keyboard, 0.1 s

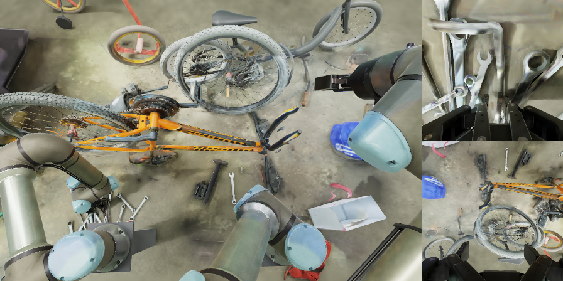R 308 486 313, -4 89 46, -100 -3 -3, 87. L -645 1448 56, 9 90 -43, 89 12 44, 24. Camera 1471, 1 94 33, 100 -1 0

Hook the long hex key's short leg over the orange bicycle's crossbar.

L> x1
